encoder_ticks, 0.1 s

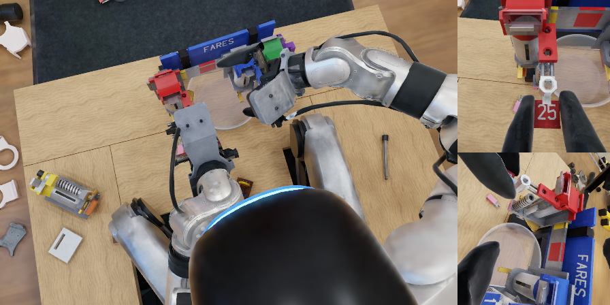R joints -65 -68 52 0 18 -9 36, 328 -70 407, 35 70 -62, 77 16 62, 85. L joints -33 5 -21 -29 -53 65 70, 298 18 347, 80 -4 -60, -5 -100 0, 22. Camera 118 34 942, 21 -9 -97, -38 -92 0
1307,1279,2641,2050,2255,1948,2460,85,1668,2109,1811,1719,1445,2790,2841,22

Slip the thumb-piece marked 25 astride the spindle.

1307,1279,2641,2050,2255,1948,2460,85,1658,2113,1819,1731,1443,2788,2831,0
